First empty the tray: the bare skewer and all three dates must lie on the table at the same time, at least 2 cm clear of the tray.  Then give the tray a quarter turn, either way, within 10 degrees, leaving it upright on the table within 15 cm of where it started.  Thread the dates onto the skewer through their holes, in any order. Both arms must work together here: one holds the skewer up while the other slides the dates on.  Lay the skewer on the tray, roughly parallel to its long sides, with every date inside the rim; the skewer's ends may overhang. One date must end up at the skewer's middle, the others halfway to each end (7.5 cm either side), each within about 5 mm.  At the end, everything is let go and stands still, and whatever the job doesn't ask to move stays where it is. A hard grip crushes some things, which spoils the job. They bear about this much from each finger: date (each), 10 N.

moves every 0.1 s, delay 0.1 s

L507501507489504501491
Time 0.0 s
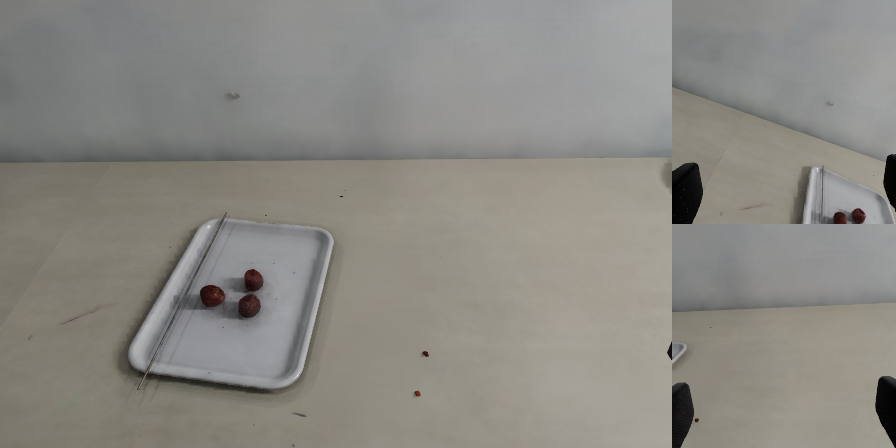C539 R568566301488520597599507510100 L421558301497504600592461504100

L513503513477508502491
L520508522467512503483
L525513527462514505487
L529523531459516507481
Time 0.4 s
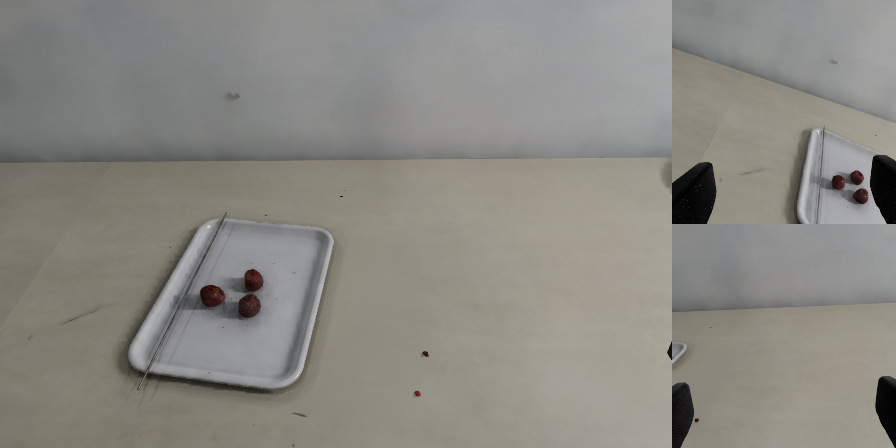C539 R568566301488520597599507510100 L425560306504530595593464507082

L530529533459516508487
L531538532459516510481
L532544531459515510487
L533553526460515512481
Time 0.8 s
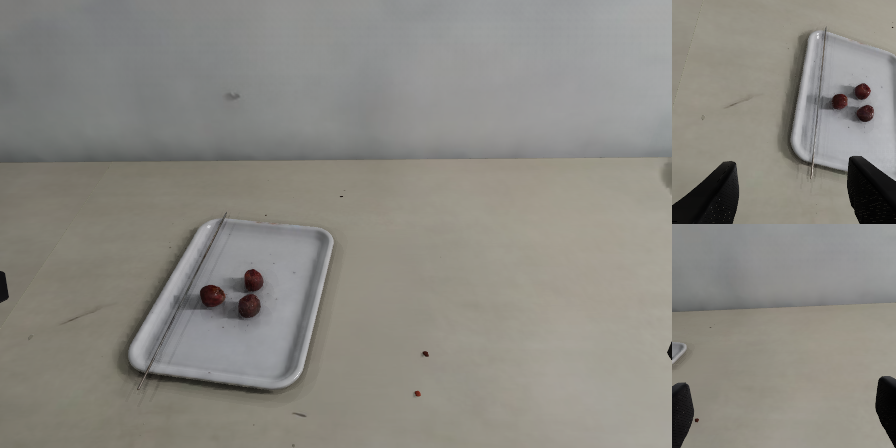C539 R568566301488520597599507510100 L435570317515571569597476504058

L533560523460515513487
L531568515461515514483
L530569510463514515488
L523560503470512513488
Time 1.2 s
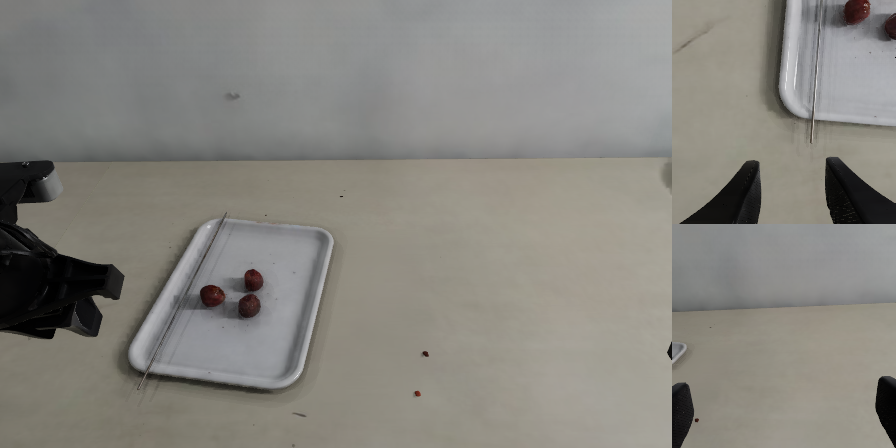C539 R568566301488520597599507510100 L446591325510596527599491495034

L517550498476510511493
L510529497486506507500
L505513498493503504500
L502503498497501501500
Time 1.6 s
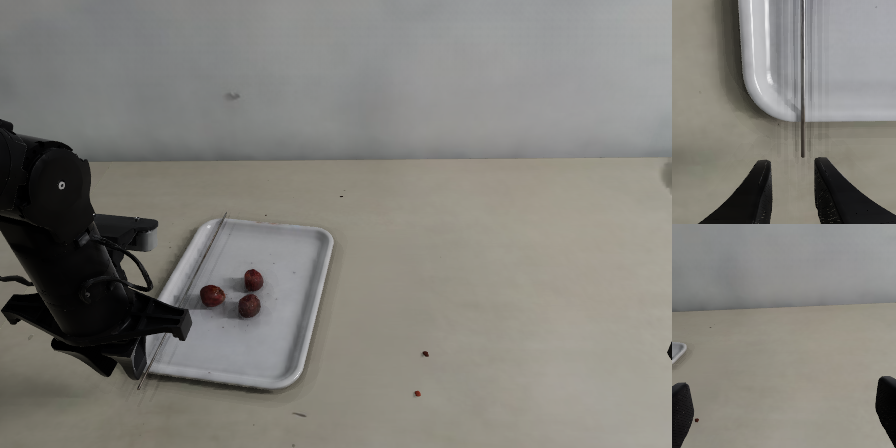C539 R568566301488520597599507510100 L451606325502600503599499487025

hold
L502500499
hold
hold
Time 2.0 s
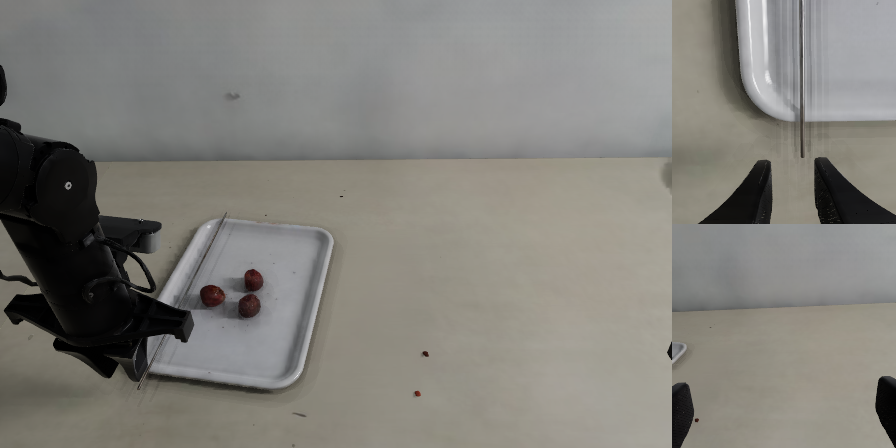C539 R568566301488520597599507510100 L451607325501600502599500487025

hold
hold
hold
hold
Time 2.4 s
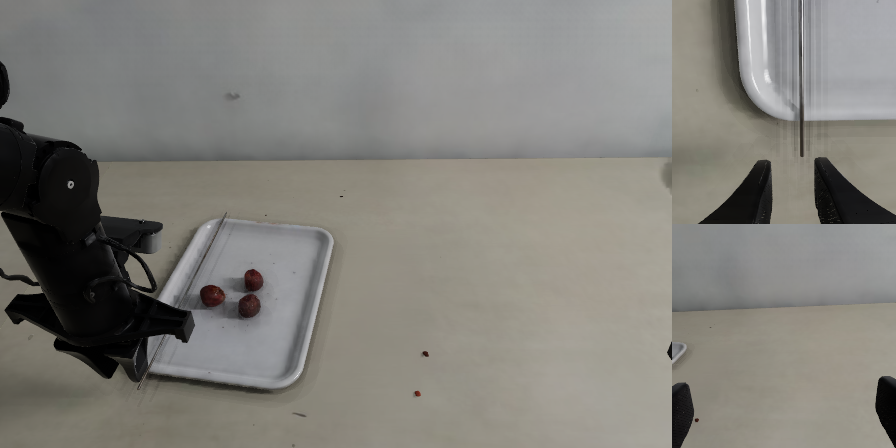C539 R568566301488520597599507510100 L451607325500600501599500487025

hold
R491485507493496500494 L502509501
R483470515487492501494 L504518501500501500500
R469457530482489501488 L505524502
R460453541480488501491 L506525502
R451464550479489499488 L503518501
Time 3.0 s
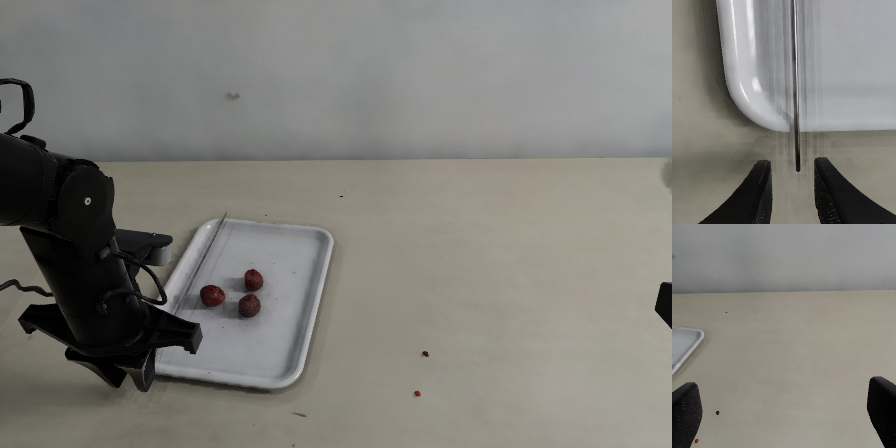C539 R562557307480535592598509517088 L452612325500600499599500485025

R446475554479490498492 L502511500
R443490554481491496489 L500505500501500500476
R440500553482491495493 L500502500501500500476
R436511548483492495491 L500502499501499500490
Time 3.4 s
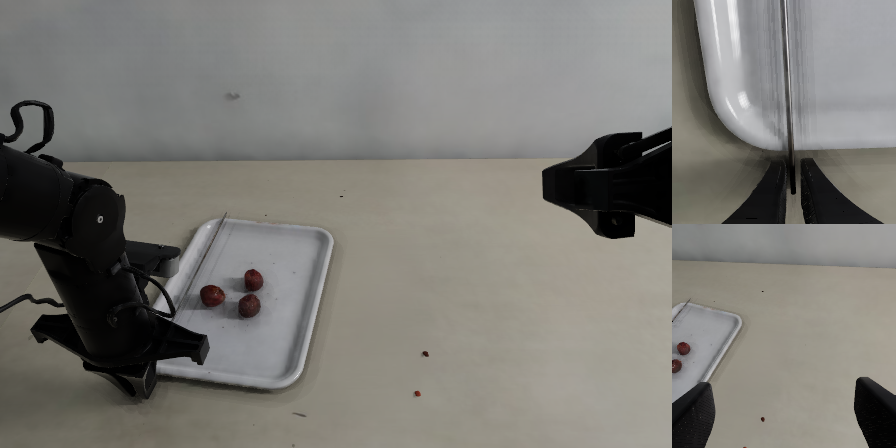C539 R545550325472556578596512526075 L453615325500600500599500484006

R435518544484493495494
R435527538486494494491
R436531534488494493494
R437537528489495493492 L496486501
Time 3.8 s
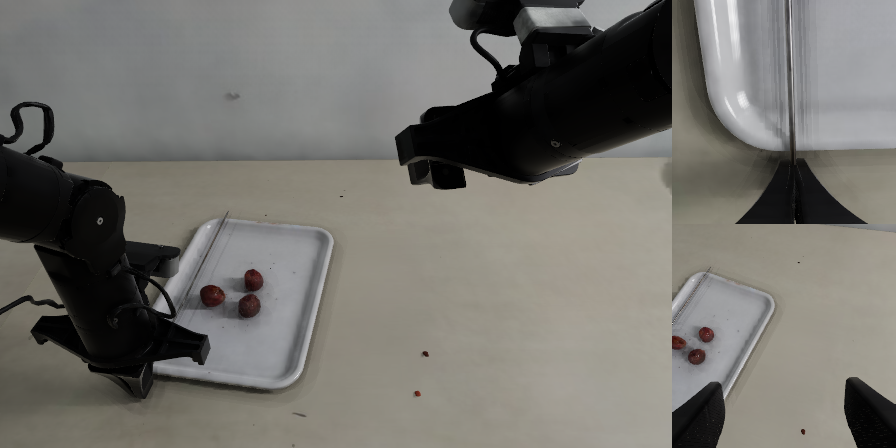C539 R526557338469571564594512531065 L453615325500600500599500485002

R438542524490495492494 L494471503
R439547518490495492493 L475472511500496500500
R441550514491495492495 L458478521500492500500
R445554508492496492493 L444487525500490500500
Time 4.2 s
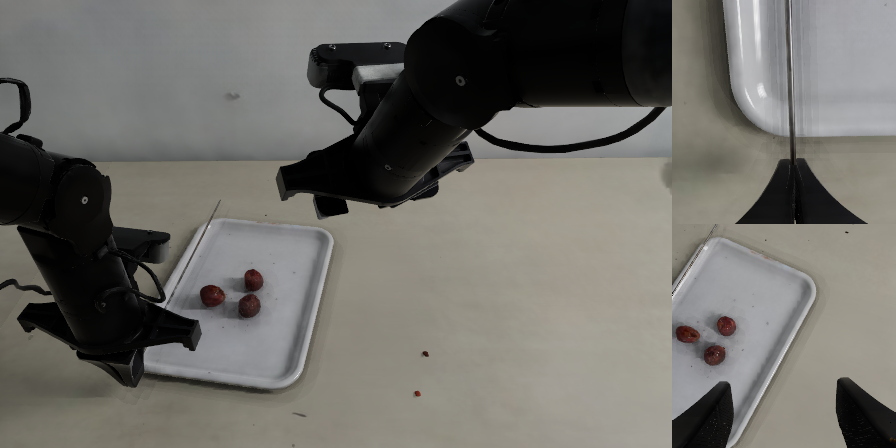C539 R505572347472581552593509536056 L452611326500600501599500486002

R447556504493496492495 L440492524500490500500
R456551500494497493495 L442499518500491500500
R463545498495497493500 L444506514499492500500
R470539496496498494495 L463515509499495500500
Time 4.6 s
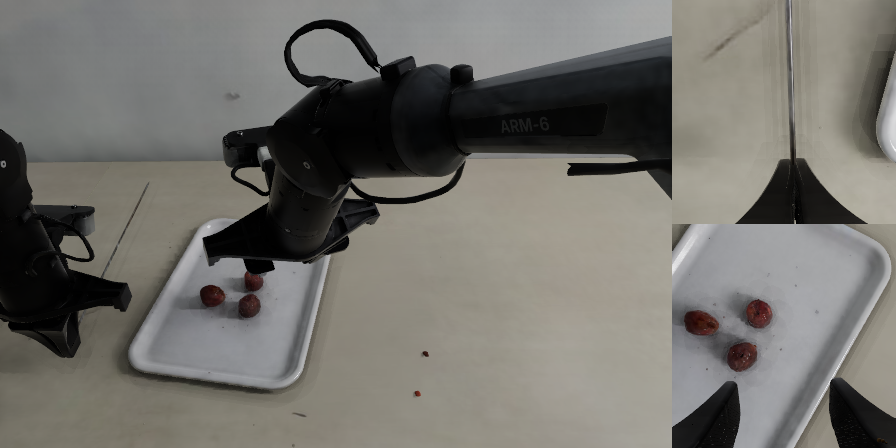C539 R486594348478589541592504540048 L431609334500600501600500500002

R473536496497498494500 L481522506
R482522497499498496500 L494518506
R491509499 L497512504
R497499501 L498504503501500500520
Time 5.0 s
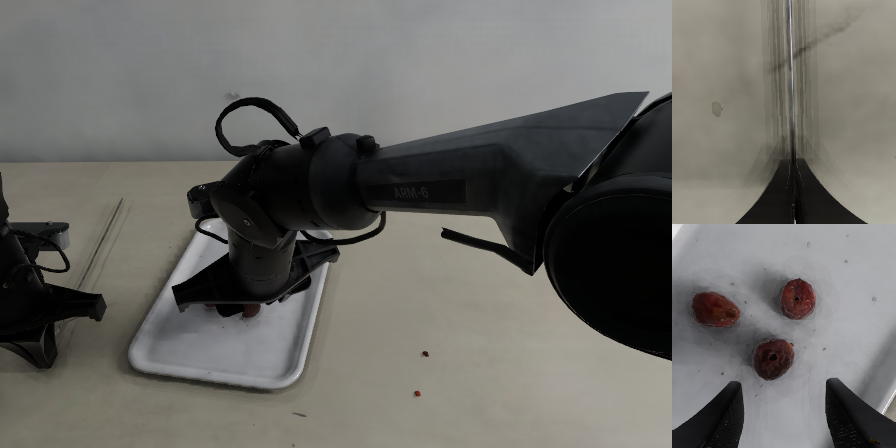C539 R479606346483592536591501541044 L424616335500600500600500504002

R498495502 L498500502501500500520
R498495502 L498496501501500500513
R498495503 L498494501
R499496502 L498482501
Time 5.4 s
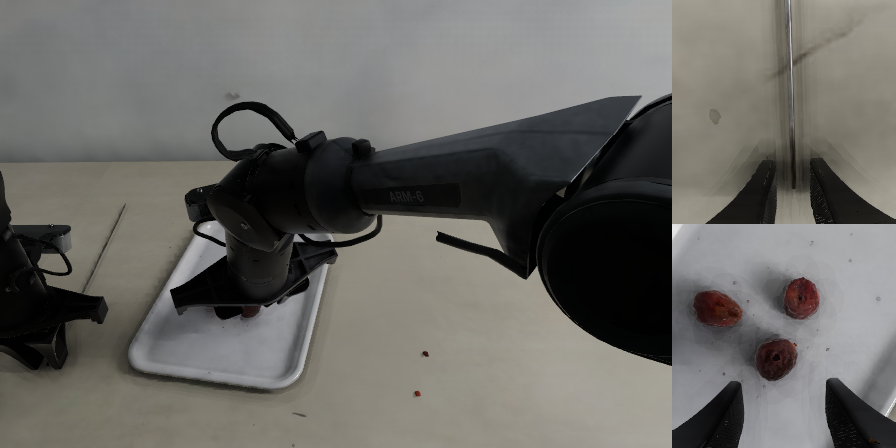C539 R478606347483591537591500542044 L424616335500600500600500504020

R499498501 L498469501
L498461501
L498460501
L498472501
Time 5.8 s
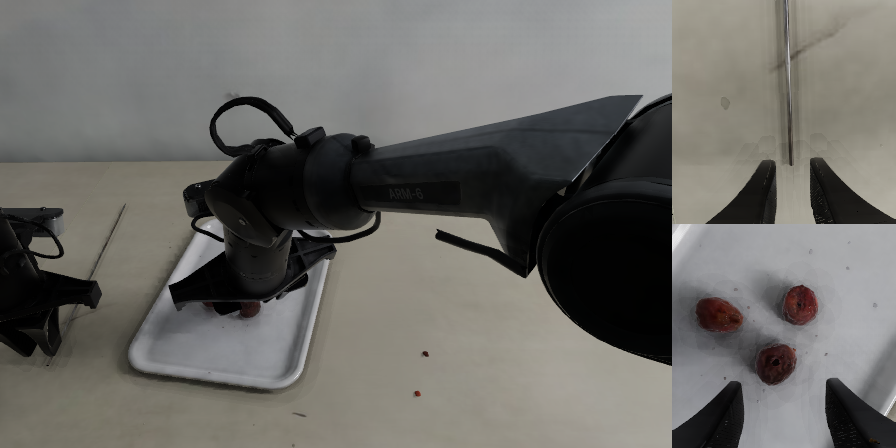C539 R478605347483591537591500542044 L424609336500600501600500504020

L498483500
L498490500
L498492501
L498492501
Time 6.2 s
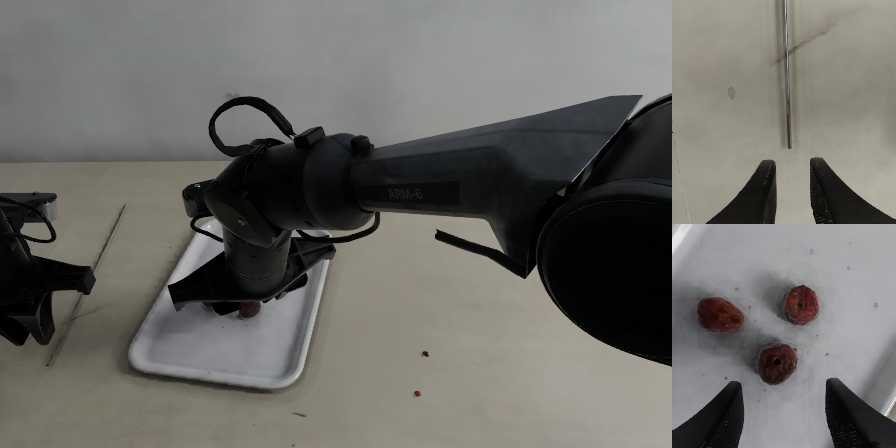C539 R478605347483591537591500542044 L424606335500600501600500504020

L497492502
L498493502
L499496501
L499498500
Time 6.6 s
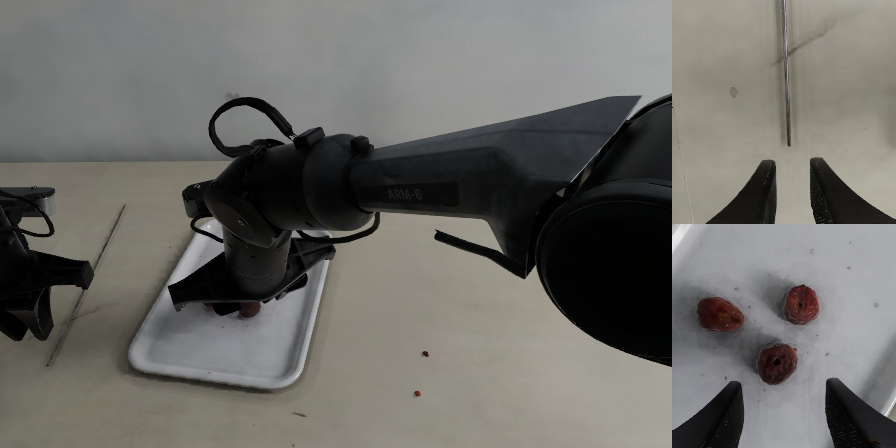C539 R478605347483591537591500542044 L424604336500600501600500503020

hold
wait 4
R496507505500500500495
R493514510500500500495
R492518513500500500495
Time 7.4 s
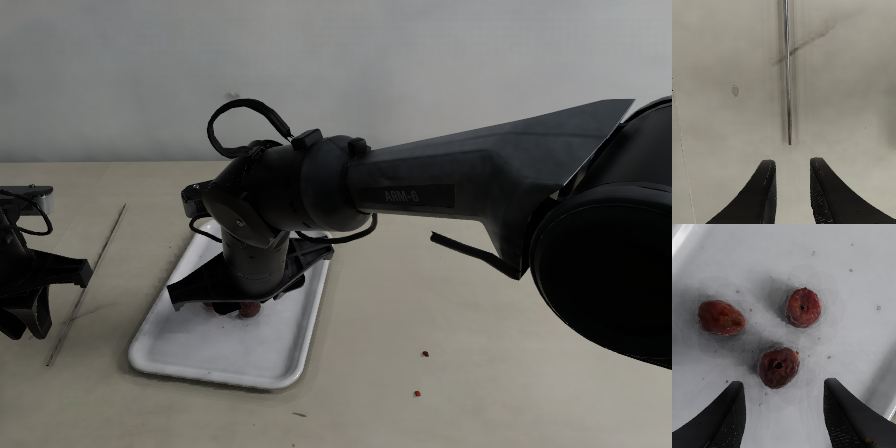C539 R478606348483591538591500542042 L424604336500600501600500504020

R492519513
R494515510500500501495
R497511508500500501495
R501506505500500501495
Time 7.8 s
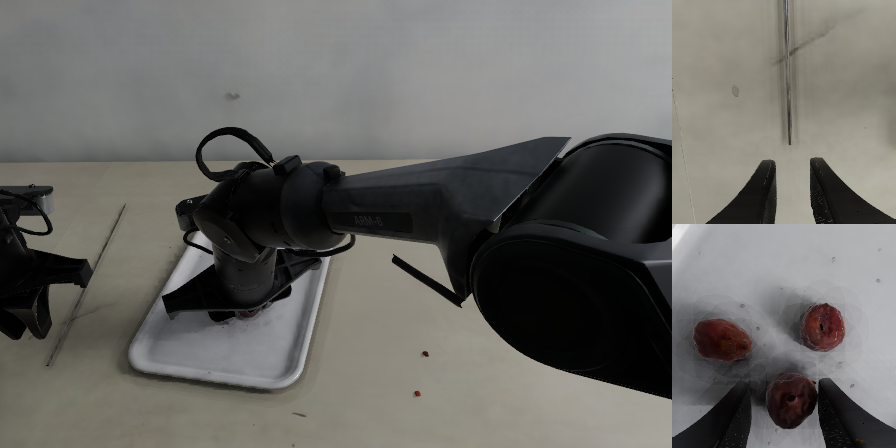C539 R474613350483591537591500542035 L424604336500600501600500504020

R502501502500500501495
R502499502501500501495
R502499502501500501495
R501499502500500501495
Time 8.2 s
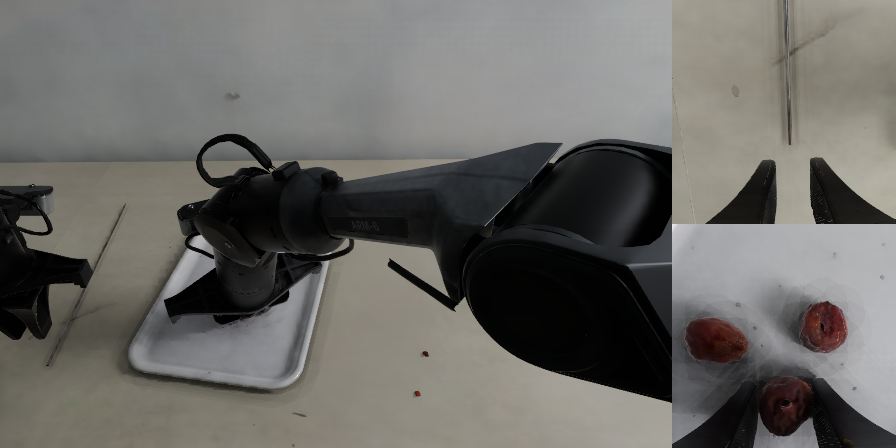C539 R474614351484592537591499542029 L424604336500600501600500504020

R501498502500500501495
R505481504501501501495
R509464505501502501495
R533467514500507501495
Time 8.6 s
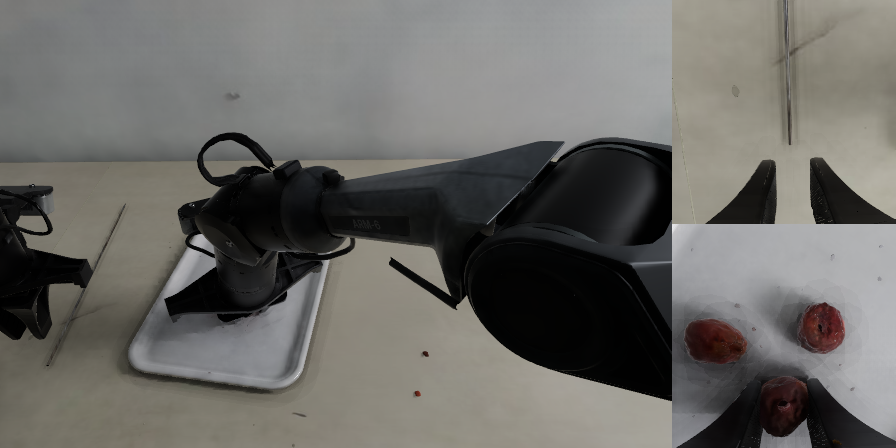C539 R475612351484591537591499542022 L424604336500600501600500504020

R555478522500512500495
R574494524500515500495
R580503522500516500495
R580504516500516500509
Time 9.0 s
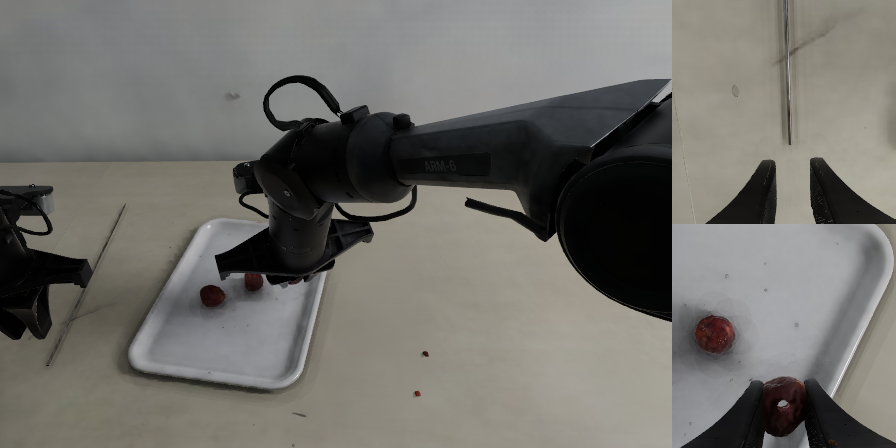C539 R492606357488592539595499530021 L424604336500600501600500504020

R578502512501516501500
R569506506501514501500
R561511502501513502500
R537518500501508502500
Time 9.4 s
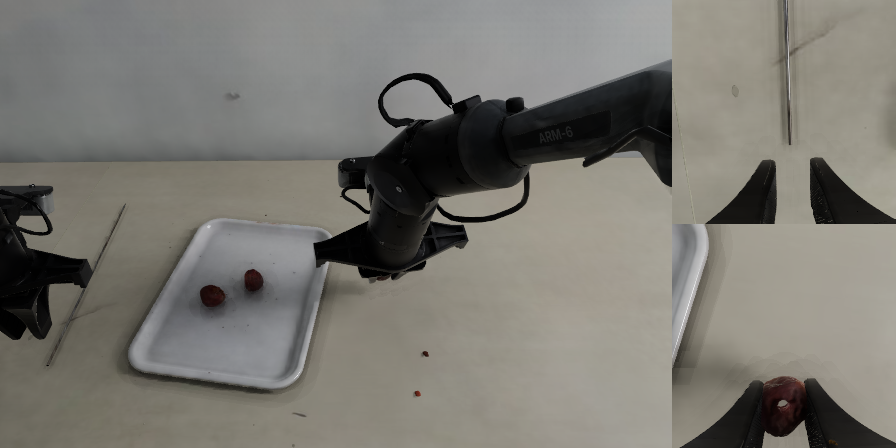C539 R518609359496592539599499513021 L424604336500600501600500504020

R517521501501504502500
R504514502
R500511501
R500507499500499500523
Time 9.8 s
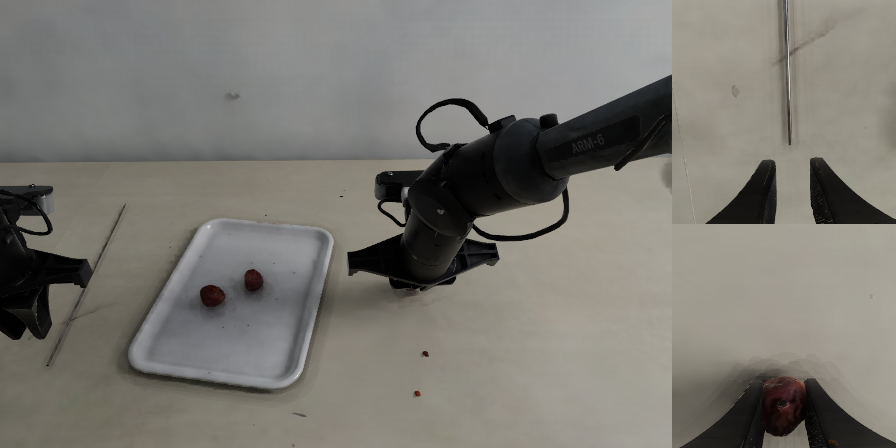C539 R524613360496591541600501508021 L424604336500600501600500504020

R500504498500500499523
R498488495500499499512
R495472492499498499500
R471471497499488498500
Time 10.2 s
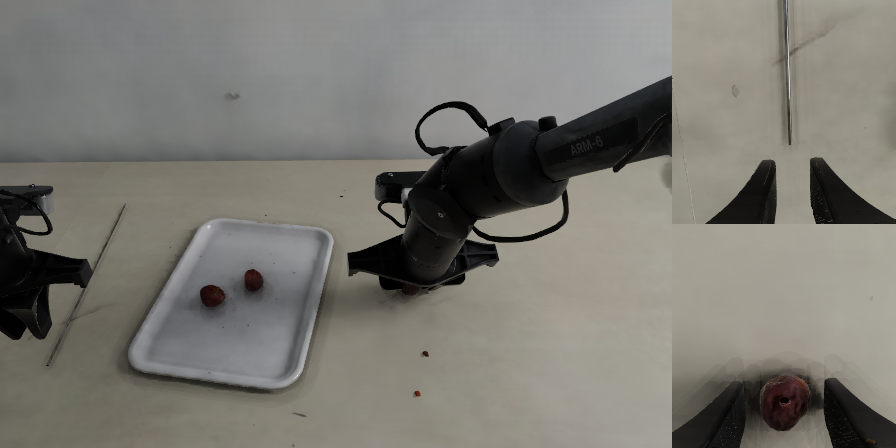C539 R524612360497591541600500508043 L424604336500600501600500504020

R447476504499479498500
R428485506500472499500
R423496501499469499500
R423502493498468498500
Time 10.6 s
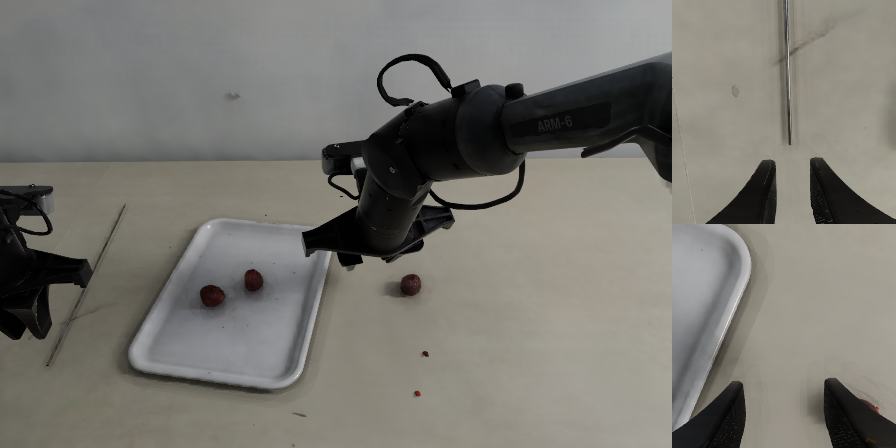C539 R508604362488591541596500529043 L424604336500600501600500504020

R423502489498468499500
R435501487499472500500
R447501486499477500500
R469501489499486500500
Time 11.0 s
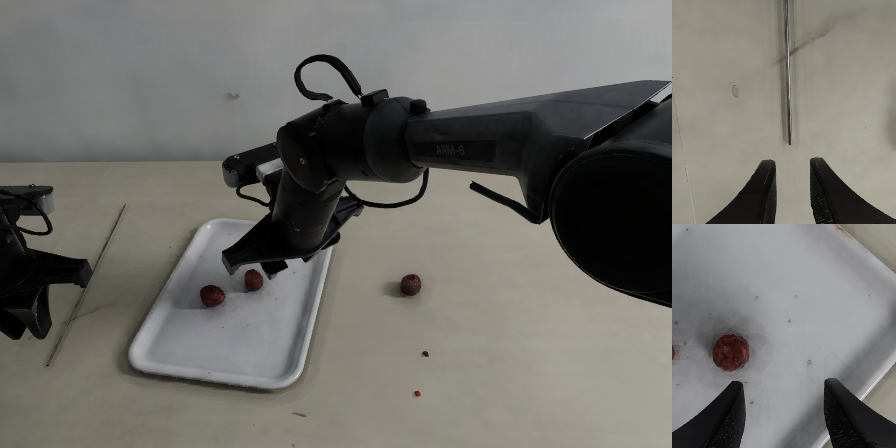C539 R486605361476591535582500557043 L424604336500600501600500504020

R486502493499493499500
R495502496
R498501498
R499501499
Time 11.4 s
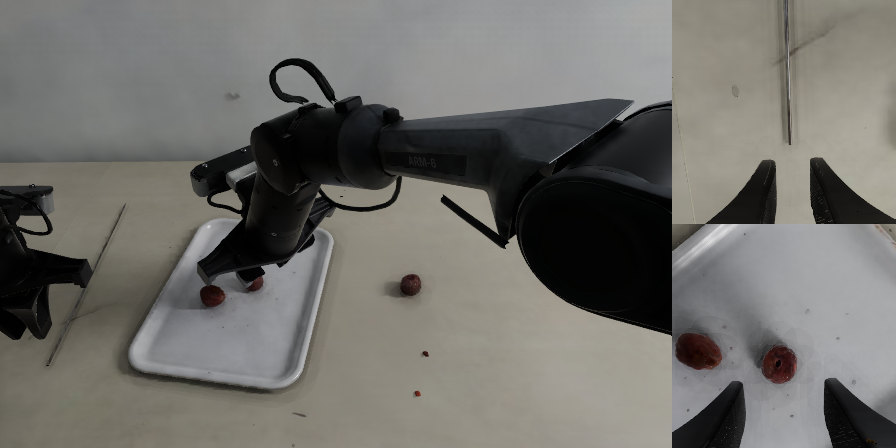C539 R478605358473591531575500566043 L424604336500600501600500504020

hold
hold
hold
hold
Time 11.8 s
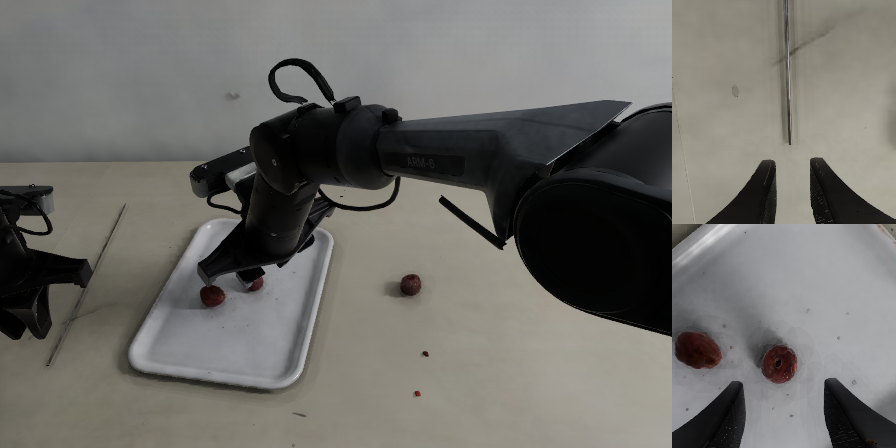C539 R478605358473591531575499567043 L424604336500600501600500504020

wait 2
R495507504500500501495
R491514508500500501495
R490519510500500500495
R490519511500500500495
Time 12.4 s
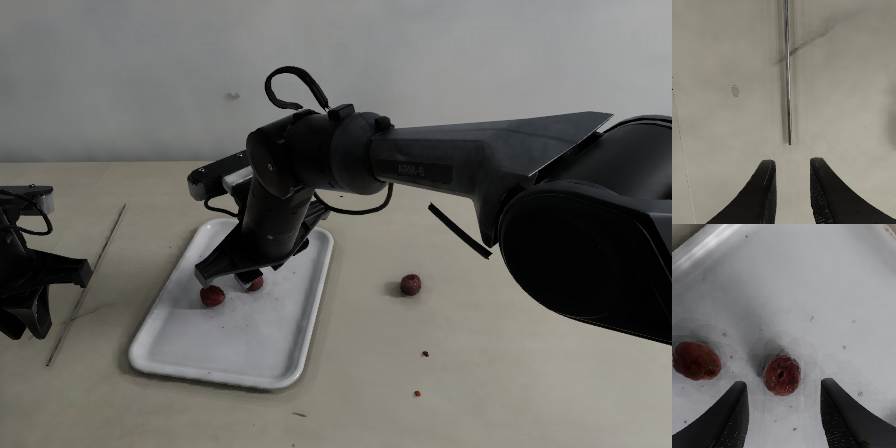C539 R477608360472591531575500567038 L424604336500600501600500504020

R493515508500500500495
R495511506500500500495
R499506501500500500495
R502502498500500500495
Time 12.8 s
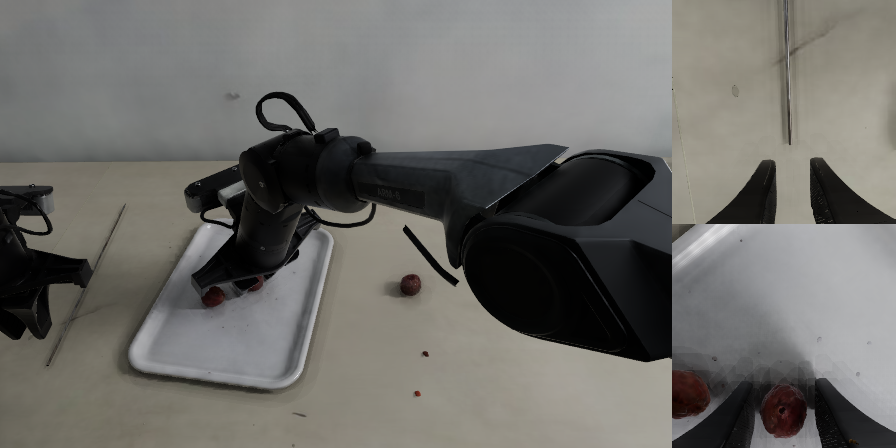C539 R474613362473591530574500567033 L424604336500600501600500504020

R502500498501500500495
R502500499501500500495
R500497500501500501495
R500497501501501501495
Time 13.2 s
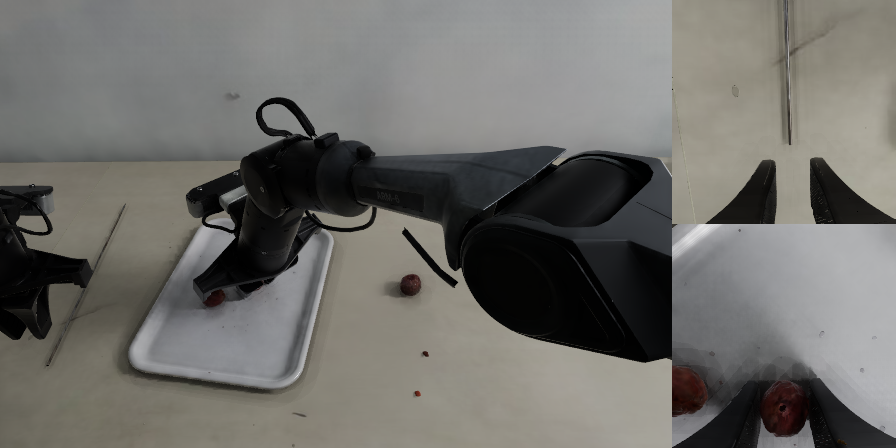C539 R475614361473592530574500567025 L424604336500600501600500504020

R503480500501501501495
R507464501501501501495
R530465503501505501495
R554475505500509500495
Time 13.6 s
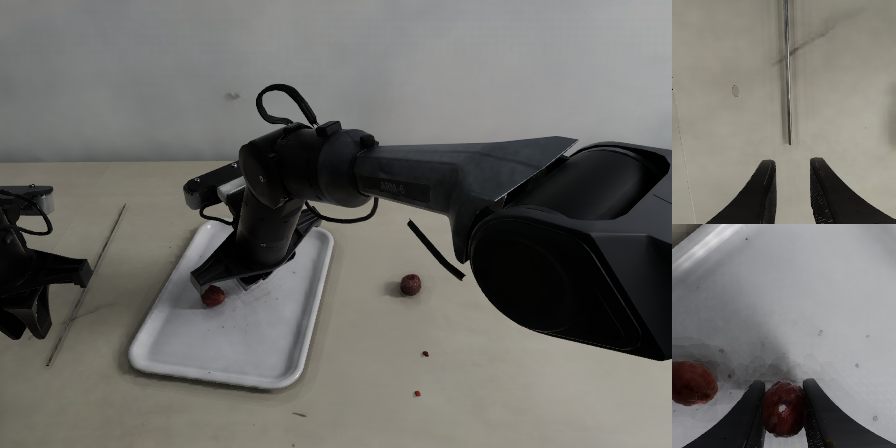C539 R476609361473591530575500567019 L424604336500600501600500504020

R572490503500512500495
R577499499501513500495
R575501491502512501495
R571501485502512501509
